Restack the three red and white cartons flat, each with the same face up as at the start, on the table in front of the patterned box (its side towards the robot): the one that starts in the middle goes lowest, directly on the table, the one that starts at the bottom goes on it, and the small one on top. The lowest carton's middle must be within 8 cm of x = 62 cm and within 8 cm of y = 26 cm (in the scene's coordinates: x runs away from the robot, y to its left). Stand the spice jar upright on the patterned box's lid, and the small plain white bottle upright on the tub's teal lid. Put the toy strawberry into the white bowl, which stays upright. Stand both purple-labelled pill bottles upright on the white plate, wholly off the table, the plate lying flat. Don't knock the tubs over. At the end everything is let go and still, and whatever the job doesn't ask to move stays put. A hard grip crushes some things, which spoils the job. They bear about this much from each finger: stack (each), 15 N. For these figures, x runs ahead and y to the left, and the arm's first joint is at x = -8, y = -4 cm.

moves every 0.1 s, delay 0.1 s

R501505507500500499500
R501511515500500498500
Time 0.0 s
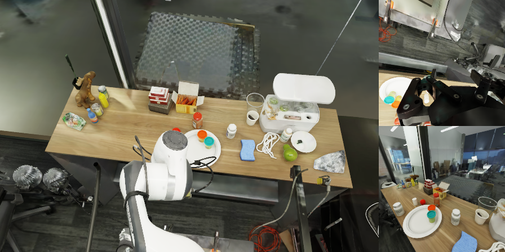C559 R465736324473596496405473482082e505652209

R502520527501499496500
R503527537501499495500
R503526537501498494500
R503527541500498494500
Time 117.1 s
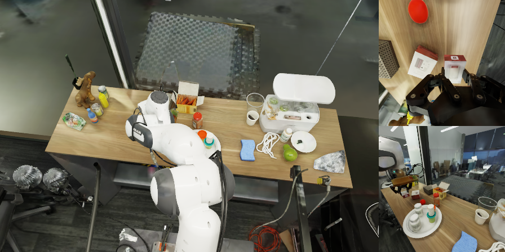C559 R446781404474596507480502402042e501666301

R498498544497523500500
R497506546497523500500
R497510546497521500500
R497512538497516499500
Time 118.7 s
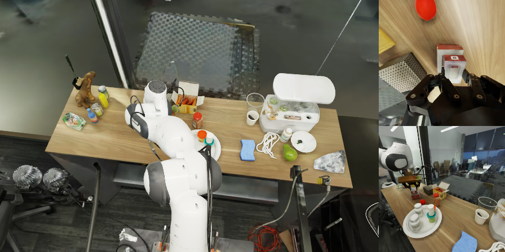C559 R444784424477596515440498420042e495677310

R502511510501499497500
R502510510501499497500
R502510509501499497500
R501510508
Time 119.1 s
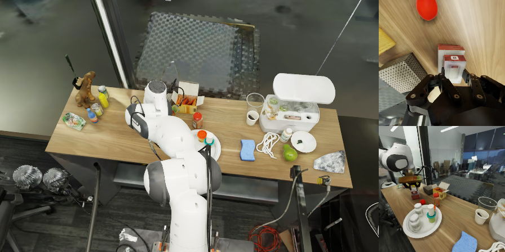C559 R445785425478596515441499420042e495678311

R500508506
R500504504
R500501502
hold
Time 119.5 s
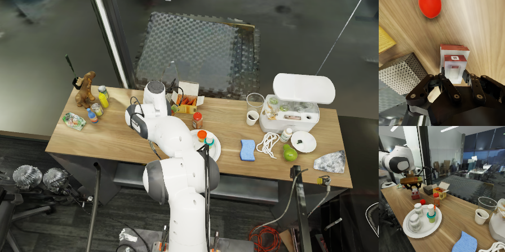C559 R445787427479597515441500419042e494681312

R501499498
R501499498
R501499498
R501499498
R501499498
R501499498
R501499498
R501499498
R501499498499500500524
R501499498499500500524
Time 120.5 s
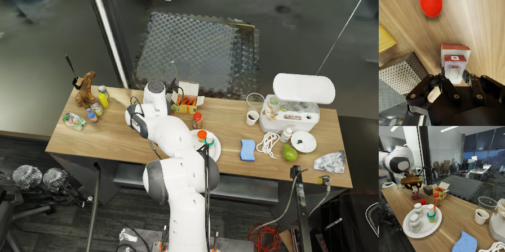C559 R445787427479597516441500419042e494681313

R501499498499500500522
R501499498499500500513
R501499498499500500505
R501498498
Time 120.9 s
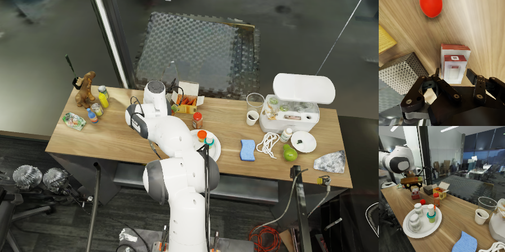C559 R445787427479597515441500419066e494681313

R500498498
R500498499
R499498499
hold
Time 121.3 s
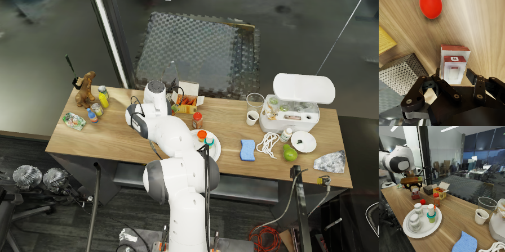C559 R445787427479597515441500419065e494681312

hold
hold
R500491499
R502481499
R514468499501503501500
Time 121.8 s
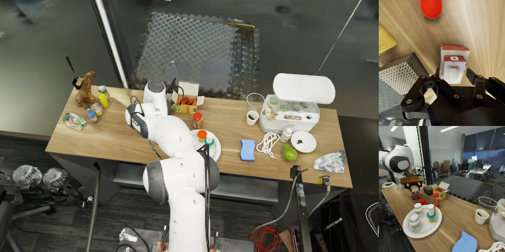C559 R445786427480597515441500419065e494680312

R527459499501506501500
R539466497502509502500
R546477493501510502500
R549489490501510503500
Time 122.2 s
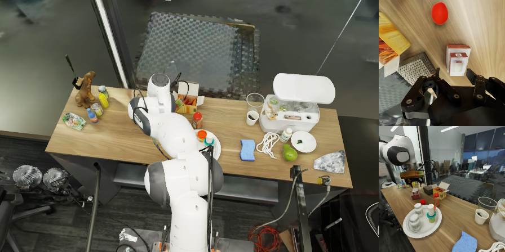C559 R453775429480596518436501423065e496676309

R535497490501507502500
R534500492502508502506
R535499494504508502506
R540498496505509503505
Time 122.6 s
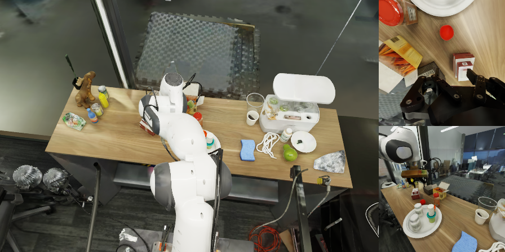C559 R465773428480596519430499429069e501671305

R532498496504507502500
R535497496504507502500
R537497496505508502500
R542496497505509502500
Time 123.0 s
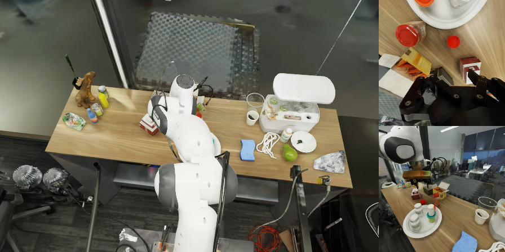C559 R476772427480596521424499435071e504669303

R533498497505506501500
R535497497505507501500
R536497497505507501500
R540497497505508502500
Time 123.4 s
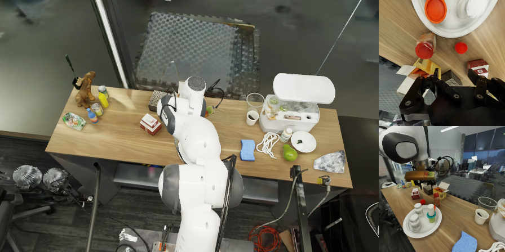C559 R486771427481595524419499441071e507667301

R533498497505506501500
R531498498505505501500
R526499498505504501500
R523499499505504501500
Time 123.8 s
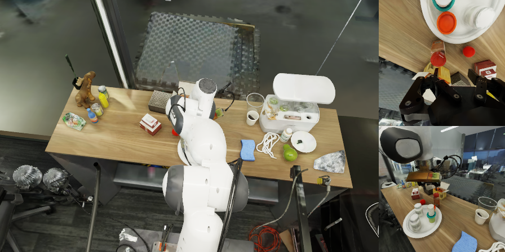C559 R497770427482595527415499448071e510666299

R521499499504503500500
R519500499504503500500
R514500499504502500500
R509503499504501500500
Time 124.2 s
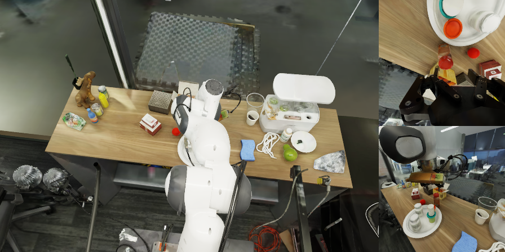C559 R504769427482594529412498452071e511665298

R507506499504500500500
R506509500504500500500
R506511500504500500500
R506511501504500499500
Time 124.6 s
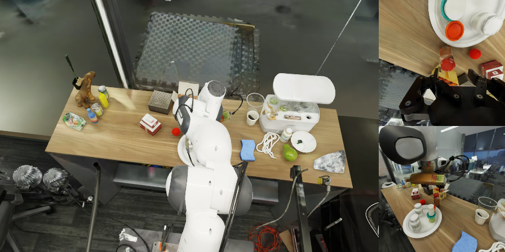C559 R506770426482594530411498454071e512665298

R505509502504500499500
R503507503504499499500
R502506503504499500500
R502505504504499500500
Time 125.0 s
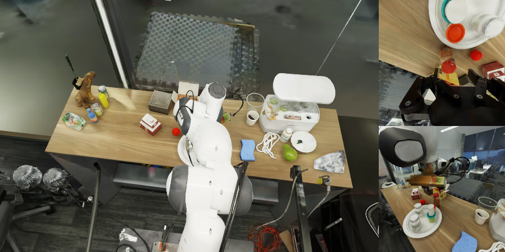C559 R507771426483594530411498454071e512665298

R502505504504499500500
R502505503503499499500
R502504502
R501502502
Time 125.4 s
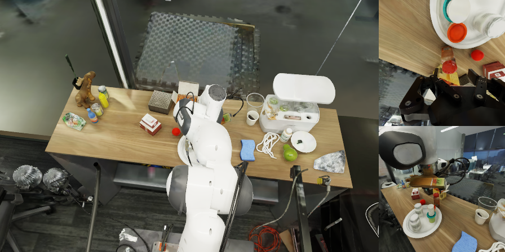C559 R507772426483593532411499454071e512665298

R500501502
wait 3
R498505506
R496510512
R496514514
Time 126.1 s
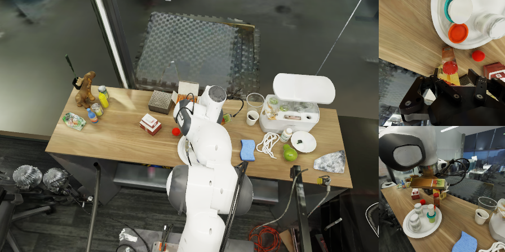C559 R507773426483593533412500453071e512666298

R496516516
R498514514
R500511511
R501507509
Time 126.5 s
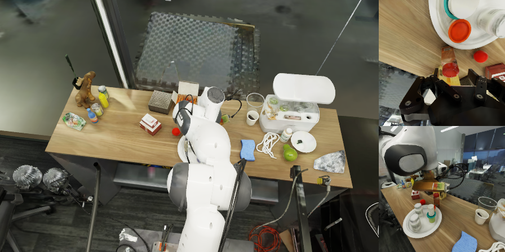C559 R506777428482593533412500453071e512668301

R501503507
R501500506500500500460
R501499506500500500460
R501498506500500500460
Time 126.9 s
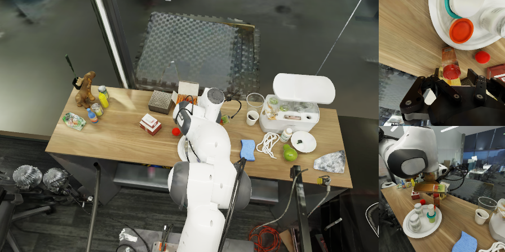C559 R506779429482593533412500453065e512669302

R500499505500500500460
R500499504500500500460
R500500502499500500460
R499500501499500500460
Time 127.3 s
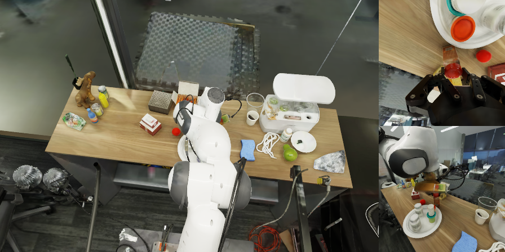C559 R506779430482593533411500454043e512670303

R499500500499500500460
hold
hold
hold
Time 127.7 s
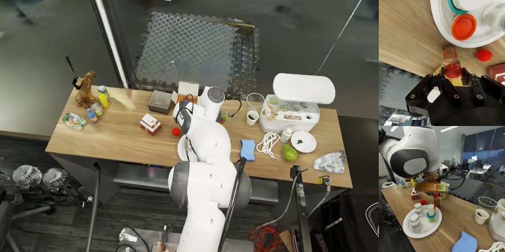C559 R506779431482592534411500453043e512670303

hold
R500491498
R500481498
R501473499
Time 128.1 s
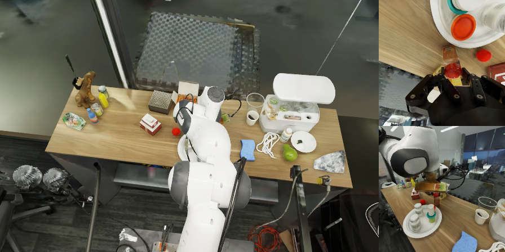C559 R506779431482593533412499453043e512670303

R501467499
R502471497
R502478495
R501485494
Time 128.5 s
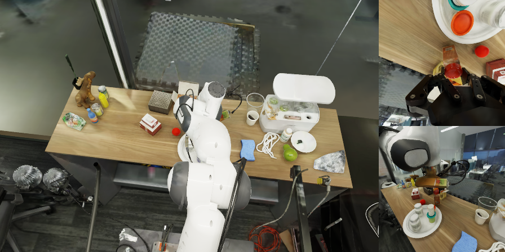C559 R506773432482593532412499453043e512669302

R501490494
R501492494
R501492494
R501494494
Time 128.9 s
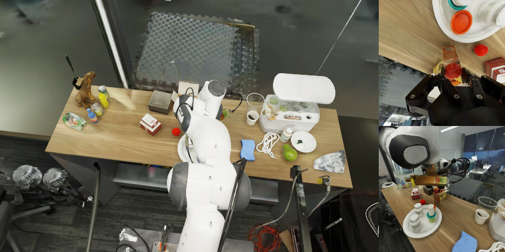C559 R506772432482593533412499453043e512668301

R501496494
R500499495
R500501496
R500502498
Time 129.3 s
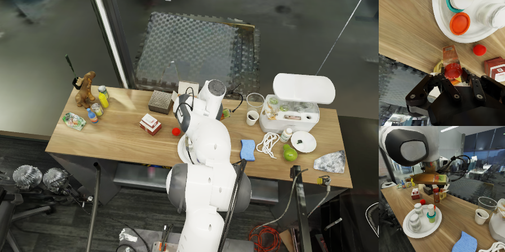C559 R506770431482593533411499454043e512667300

hold
R500501502
R500500503
R500500503
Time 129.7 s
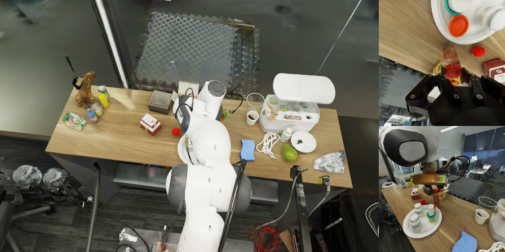C559 R506770430482593532411499454043e512667300

R500500503
R500500503
R500500503
R500500503
R491497505501501500490
R482494506501503500490
R469489509501505499490
R460485510501507499490
R461485510501507499490
R461484510501507500490
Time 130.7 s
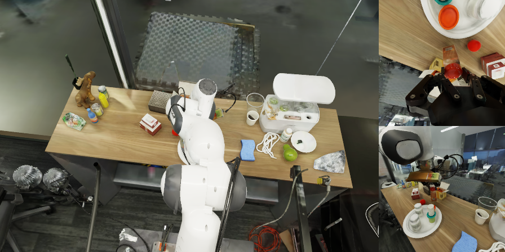C559 R499769431484593533410500457043e508666300

R462484510501508500490
R462484511501508500490
R473488509500506500490
R472488511500506500490
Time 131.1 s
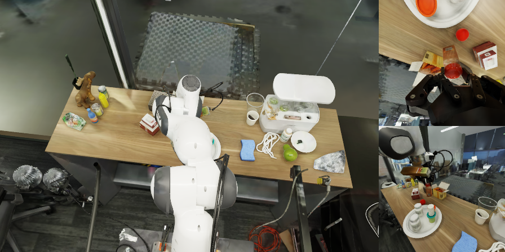C559 R484764433486593535407500464043e502665299

R470488512500507500490
R465487514499508499490
R472491511499506499490
R472494518498506500490
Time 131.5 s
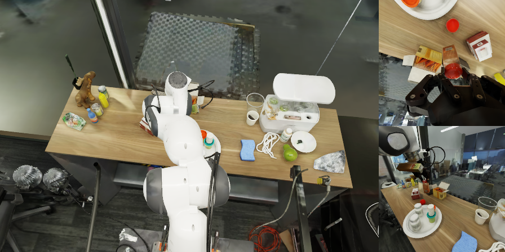C559 R474759435489592537405500470043e497665300

R473496525498507500490
R471497533498508500490
R471500542498508499490
R473503549498508499490
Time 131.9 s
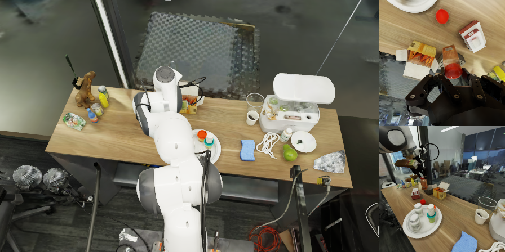C559 R465755439491592538403500477043e492668302

R477505552498507499490
R485508544498506500490
R490513540499505500490
R494517536499504499490
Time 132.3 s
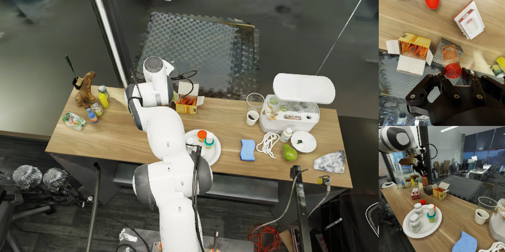C559 R458754449493592538401500483043e488677309

R496518532499503499490
R496517529499503499490
R496516525
R497512519
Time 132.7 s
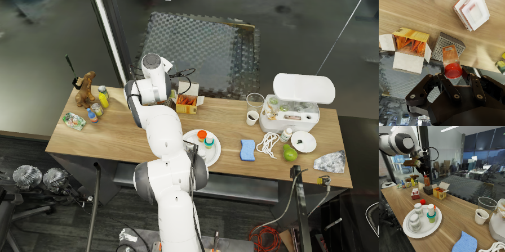C559 R456757456495592538401500486043e486686315

R498513513
R500514509
R501515506
R502516505
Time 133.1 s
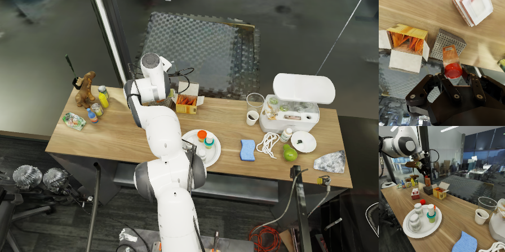C559 R455759459495592538401500487043e485692317

R502516505
R502514504
R501511504
R501509504
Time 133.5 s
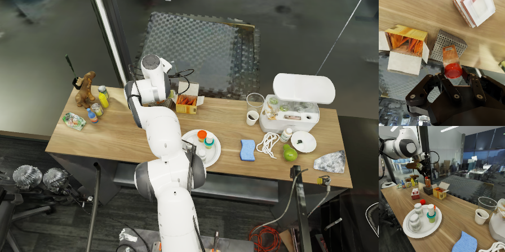C559 R455761459495592538401500487043e484693318

R501507505
R501507505
R502507505
R502507504
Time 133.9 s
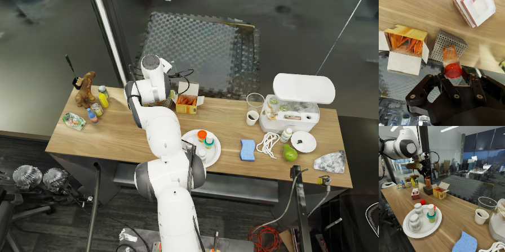C559 R455762460495592538401500487043e484694318

R501506502
R500503501
hold
hold
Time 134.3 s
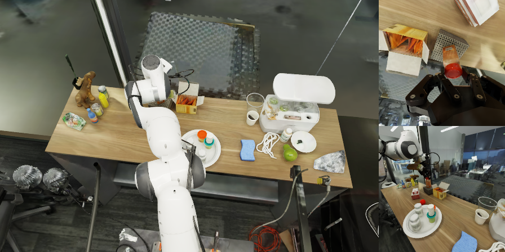C559 R456763461496593538401500487043e484696319

hold
hold
hold
R500501499499500500519
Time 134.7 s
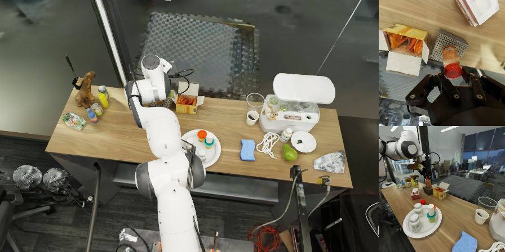C559 R456763461496593537401500487043e484696319

R500501499499500500518
R500501499499500500518
R500500499500500500513
R500499499500500500505
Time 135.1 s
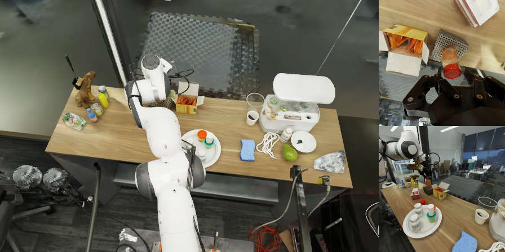C559 R456764461496593537401500487057e484697319

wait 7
R501489498
R502480497
R508476484497497500500
R515477470495494499500
